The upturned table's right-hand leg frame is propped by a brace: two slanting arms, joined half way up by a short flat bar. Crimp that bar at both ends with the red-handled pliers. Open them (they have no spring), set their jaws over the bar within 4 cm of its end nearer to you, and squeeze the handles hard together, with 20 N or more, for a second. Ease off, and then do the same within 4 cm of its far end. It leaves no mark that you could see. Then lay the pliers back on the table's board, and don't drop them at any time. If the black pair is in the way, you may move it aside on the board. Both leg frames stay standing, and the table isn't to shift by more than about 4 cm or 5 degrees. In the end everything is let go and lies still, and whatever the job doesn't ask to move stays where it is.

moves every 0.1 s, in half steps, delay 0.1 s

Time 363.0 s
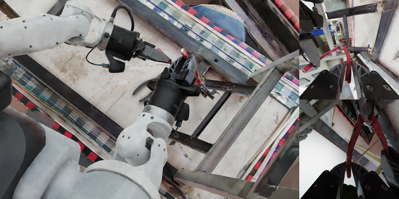C576 R522716336545510589429565528013e475685206 L511740339591530473478593530013e389687322

R521500524e520514520 L521500521
R517500519 L520500517
R515502514 L516500512499500499490
R512502511 L512500511
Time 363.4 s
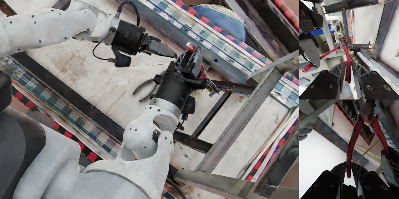C576 R525716339544510589430566528013e477687209 L514740342592529473479593529013e393687324

R509500510 L511500509
R508500509 L509498508
R508502500 L508500500
R509504495 L507502493
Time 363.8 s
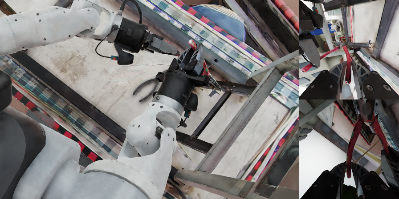C576 R526717341544510589430566527013e478688210 L516741344592529473479593529013e396686325

R507504493 L508502491
R504502496 L505500493
L504498496
L503498497
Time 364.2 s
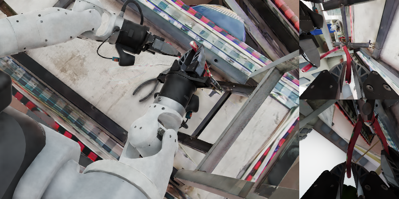C576 R527717340544510589430566528013e478688210 L517742343592529473479593529013e397686324

L503498497
L503496497
L503496497
L503496497
L503498497
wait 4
R506504495 L506504495
R512508489500502500490 L510508491499502499490
R516516485 L515514487
R518518484 L516516485
R521520484 L518518484
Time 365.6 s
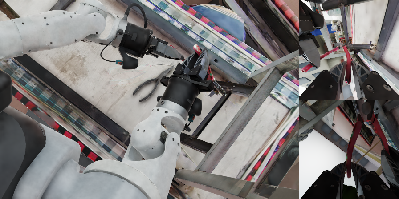C576 R530719338545510589430566528013e479688209 L519743341592528472480594528013e400687324

R521520484 L518518484
R505522493496500498490 L515500489
R490522501493498498490 L509484495503502500490
R487518504493498498490 L507480499
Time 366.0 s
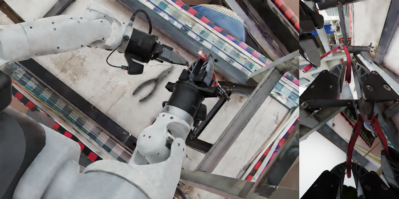C576 R532722336545510589431566528013e480687209 L522746338591530472479593529013e404687323

R484522503493496498490 L509476498501500499490
R483524505492496500490 L510474496501500499490
R481524503492498500490 L510470496501500499490
R481526503492496500490 L511468498
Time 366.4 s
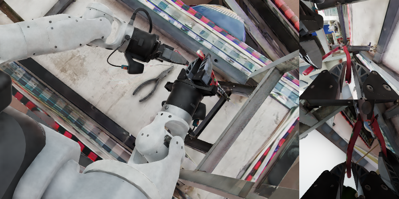C576 R532722337545510589433569526013e480688209 L522745338590533473476592531013e402687323

R479530503490496501490 L513466496
R477532504490496501490 L514466495500502494490
R476536503490496501490 L516462494
R474536501490494504490 L516462494500502494490
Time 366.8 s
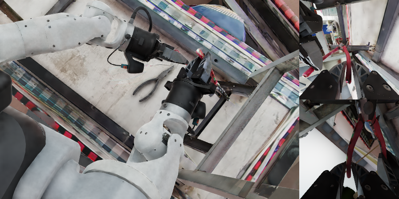C576 R531722338546510588435571526013e481688210 L522744338590536474473591533013e400687323

R476536500491494505490 L516464494499502493490
R476536500491496505490 L516466494498502491490
R476536500491496505490 L516466494498502491490
R477536499491496505490 L516466494498502491490
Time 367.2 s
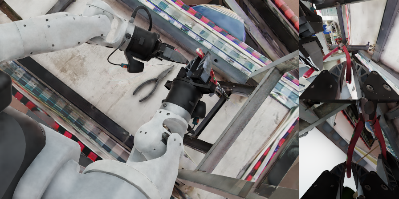C576 R531722338546510588435572525013e481688210 L522744339589537474472590534013e400687323

R477534499491494505490 L516466494498502491490
R477534499491494505490 L517466492496502490490
R477536499491496505490 L517466492496502490490
R477536499491496505490 L516466494498502491490
R477534499491496505490 L517466492498502491490
R477534499491496505490 L517466492498502491490
R477536499491496505490 L517468492499502490490
R470544497490494507490 L523458493498502489490
R465552497488492508490 L529448490498500489490
R463556498487492509490 L529446490498500489490
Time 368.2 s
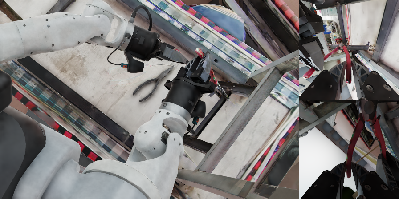C576 R531722338546510588435572525013e481688210 L522744339589538474472590534013e400687323

R460558498485492508490 L530444489498502486490
R462556496485492508490 L530444489497502484490
R462556496487492509490 L530444489497502484490
R462556496487492509490 L529444487497502484490
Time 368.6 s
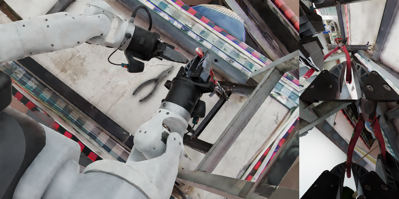C576 R531722338545510589435572525013e481688210 L522744339589538475471589534013e399687323

R462556496487492509490 L529444487497502484490
R463556495487492509490 L529444487497504484490
R463556495487492509490 L529444487495504486490
R463556495487492509490 L529444487495504486490
R463556495487494509490 L529446487497504484490
R463556495487494509490 L529446487497502484490
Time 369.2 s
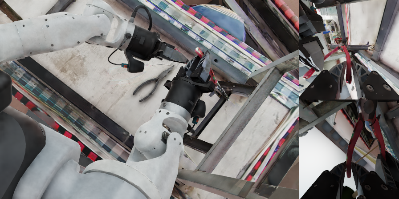C576 R531722338545510589435572525013e481688210 L522744339589538475471590534013e399687323

R463556495485492508490 L529446487497502484490
R463556495485492508490 L529446487497502484490
R463554495485492508490 L529446487495504486490
R475540493490496507490 L520462490498504489490
R486526494493498504490 L515478492498504491490
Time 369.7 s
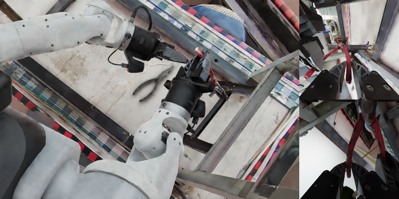C576 R531722338545510589435572525013e481688210 L522744339589538475471590534013e399687323

R496512493494500503490 L507492493499502493490
R506500492499502501490 L502506496500502497490
R512492489504504502490 L497516497
R518484490505504503490 L493524501497500500490
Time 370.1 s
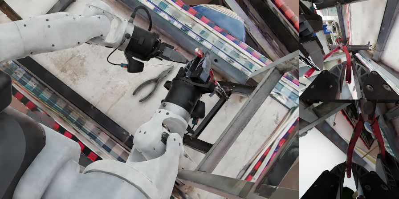C576 R531722338545511588435571525013e481688210 L522744339590535474474591534013e401687323

R520482490508504506490 L491530502493500495490
R520478490511502509490 L490532507492500491490
R516484494507502505490 L490530507
R510486496 L487524506
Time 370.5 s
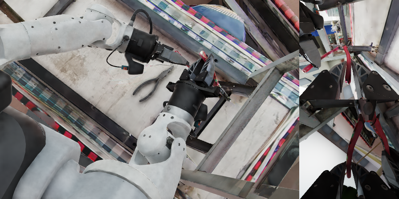C576 R533721336546510588431566528013e480687209 L522746338592527471481594529013e404686324

R497474511 L476504519501498507490
R483468520 L467492527503498506490
R482468522 L467492527
R485476513503500500490 L473492518
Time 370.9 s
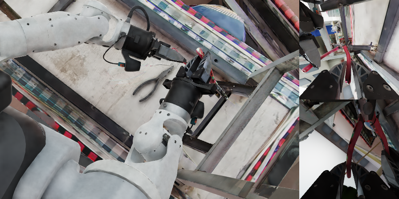C576 R530719338546510588431566529013e479687209 L520744340592528471481594529013e402686324

R487480509 L477492513
R485484508 L480492510
R488488505 L483494508
R491490505501500501490 L487494506
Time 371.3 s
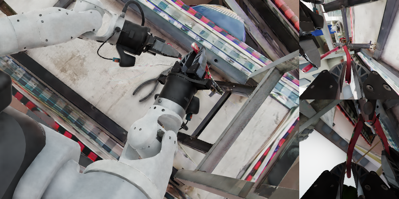C576 R527716339546509588431566529013e478688209 L517741342591529472480593530013e397686325

R493492504 L488496505
R491494502 L488496505
R490496504 L488494505
R490496504 L491494505
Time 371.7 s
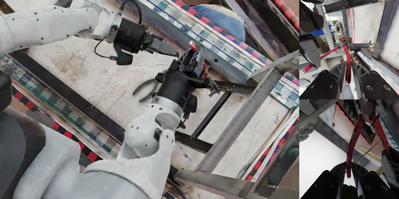C576 R526715340545509589430565529013e477688209 L515739342591530472479593530013e394686325

R493498504 L494494505
R496500501 L497496503
L497498503
hold
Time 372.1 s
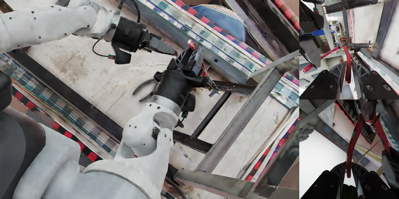C576 R525715340546509589430565530013e477688210 L514739343591530472478593530013e393686325

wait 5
R500500500499500501518
R500500500499500501518
R500500500499500501515
R500504500
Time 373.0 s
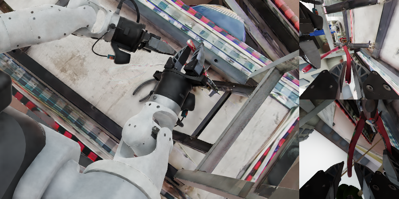C576 R525714341546509589430565529028e476687209 L514739343591530472478593530013e393686325

R500502500
R500502500
hold
R486498472
R473494446
R468498440
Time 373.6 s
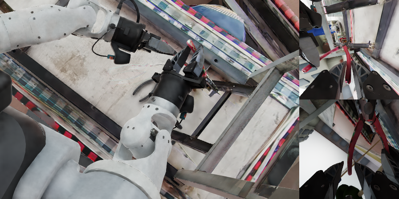C576 R523713338546509588430565530029e475686207 L514739343591530472478593530013e392686325

R462498440 L488498505490494504490
R458494438 L477496510480490507490
R461496444 L474494510480490507490
R459494445 L474496507480490507490
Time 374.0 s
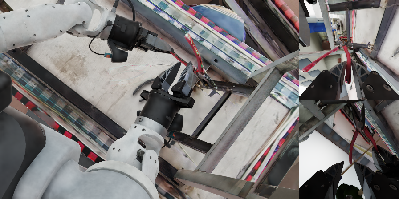C576 R516712326546509588430565530029e471678197 L511738344591531473474594520013e390686324

R454490442 L471498507477488507490
R456492445 L471500507480490507490
R458494444 L468502507480490507490
R456490442 L467502508477488507490e469494501
